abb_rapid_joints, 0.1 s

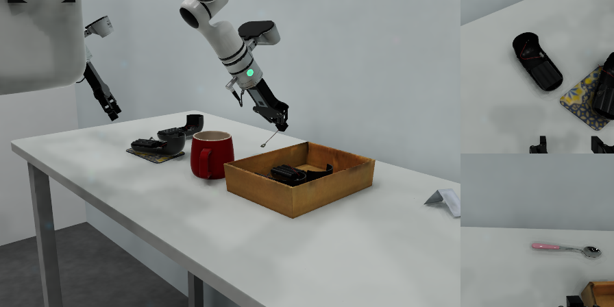R joints 77 114 -154 -42 39 52 83, 533 -71 88, 61 -9 -79, -4 -100 8, 0. L joints -10 -65 125 87 -84 -38 30, 348 328 84, 37 -29 -88, -61 -80 0, 62. Camera -302 -812 362, 65 71 -29, 74 -68 0
T_ROB_R: MoveAbsJ [77.4,113.6,-154.4,-41.7,38.9,52.5,82.8], vmax, fine, tool0;
T_ROB_R: g_MoveTo 0.2;
T_ROB_L: MoveAbsJ [-9.9,-64.7,124.6,87.2,-84.1,-38.0,29.8], vmax, fine, tool0;
T_ROB_L: g_MoveTo 61.7;

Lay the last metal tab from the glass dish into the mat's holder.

T_ROB_R: MoveAbsJ [78.1,113.7,-154.3,-43.1,38.6,54.0,83.8], vmax, fine, tool0;
T_ROB_R: g_MoveTo 0.0;
T_ROB_L: g_MoveTo 62.0;
